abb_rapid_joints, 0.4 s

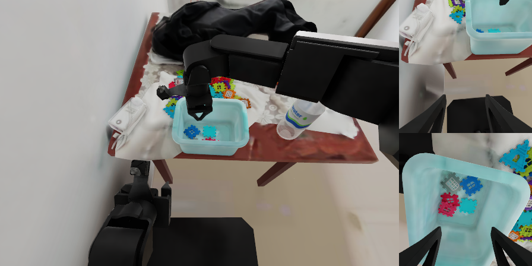R joints -67 9 87 -70 -62 36 80, 551 26 169, 0 -1 -100, 99 15 0, 64. L joints -37 -1 -22 137 -14 12 -57, 315 123 184, 70 -6 -71, -8 -100 1, 50. Torso joints 0. Base. Camera 216 25 609, 50 -1 -87, 0 -100 1
T_ROB_R: MoveAbsJ [-66.6,9.0,87.5,-70.4,-62.0,35.9,79.6], vmax, fine, tool0;
T_ROB_R: g_MoveTo 63.8;
T_ROB_L: MoveAbsJ [-36.9,-1.5,-21.8,136.8,-13.9,11.5,-56.5], vmax, fine, tool0;
T_ROB_L: g_MoveTo 49.9;
Set_torso [0.0];
Set_base [0.0,0.0,0.0];

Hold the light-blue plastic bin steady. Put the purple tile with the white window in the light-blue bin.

T_ROB_R: g_MoveTo 65.0;
T_ROB_L: g_MoveTo 50.2;
Set_base [20.1,-1.9,0.0];
